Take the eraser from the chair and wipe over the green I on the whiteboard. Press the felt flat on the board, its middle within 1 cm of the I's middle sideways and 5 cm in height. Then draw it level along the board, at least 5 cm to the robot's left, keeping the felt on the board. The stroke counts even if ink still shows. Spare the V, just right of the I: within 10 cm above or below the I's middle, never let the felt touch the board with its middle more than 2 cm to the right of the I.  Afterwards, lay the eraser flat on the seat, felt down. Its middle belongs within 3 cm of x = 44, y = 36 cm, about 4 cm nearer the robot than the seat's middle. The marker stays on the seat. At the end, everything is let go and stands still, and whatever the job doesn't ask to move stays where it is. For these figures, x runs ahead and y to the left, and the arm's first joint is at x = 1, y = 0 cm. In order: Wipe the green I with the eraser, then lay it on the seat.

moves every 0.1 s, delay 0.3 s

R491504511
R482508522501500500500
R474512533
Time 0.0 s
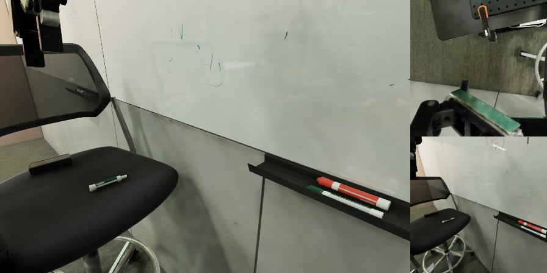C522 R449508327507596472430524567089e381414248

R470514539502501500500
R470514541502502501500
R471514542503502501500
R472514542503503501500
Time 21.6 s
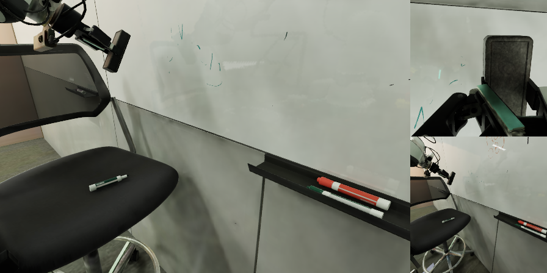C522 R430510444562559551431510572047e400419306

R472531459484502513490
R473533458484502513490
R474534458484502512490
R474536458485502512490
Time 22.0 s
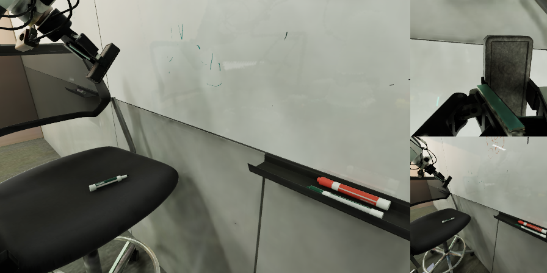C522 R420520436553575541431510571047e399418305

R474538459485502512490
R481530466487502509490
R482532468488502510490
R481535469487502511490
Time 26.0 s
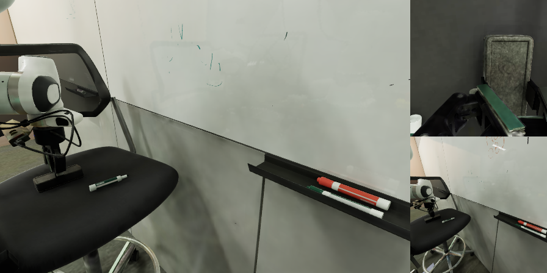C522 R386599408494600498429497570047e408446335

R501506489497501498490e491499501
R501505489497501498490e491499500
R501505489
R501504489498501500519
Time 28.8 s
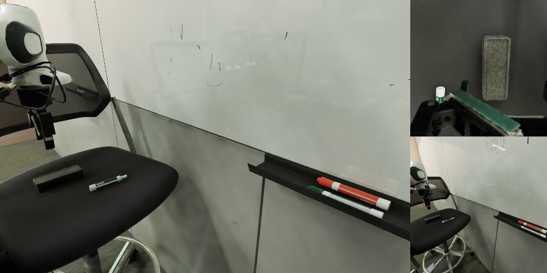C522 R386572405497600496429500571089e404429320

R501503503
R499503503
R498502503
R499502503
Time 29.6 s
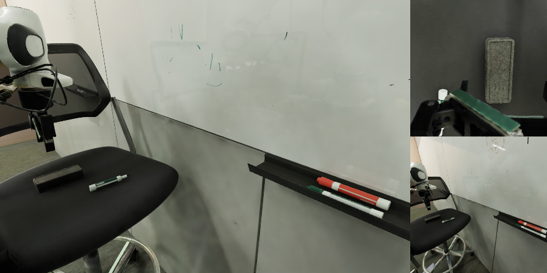C522 R386573404496600496430500571089e405429321

hold
hold
hold
hold
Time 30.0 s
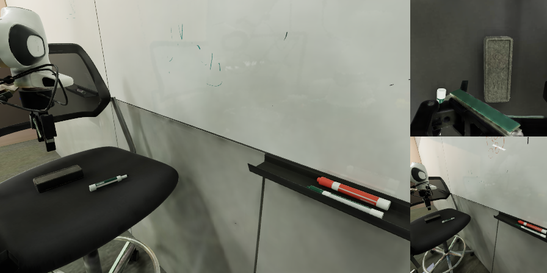C522 R386573405496600496430500571089e405430321

hold
hold
hold
hold
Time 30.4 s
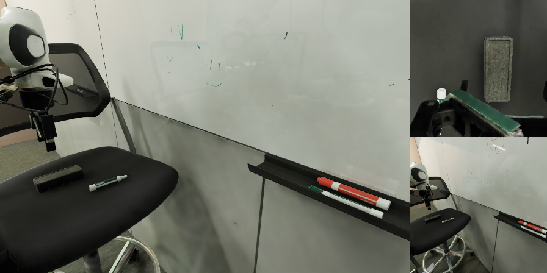C522 R386573405496600496430500571089e405430321

hold
hold
hold
hold
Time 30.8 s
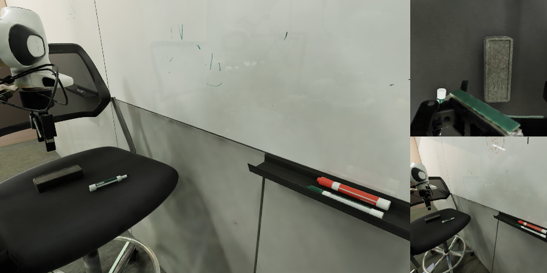C522 R386573405496600496430500571089e405430321

hold
hold
hold
hold
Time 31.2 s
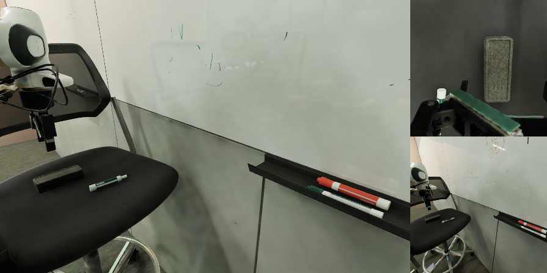C522 R386573405496600496430500571089e405430321

done
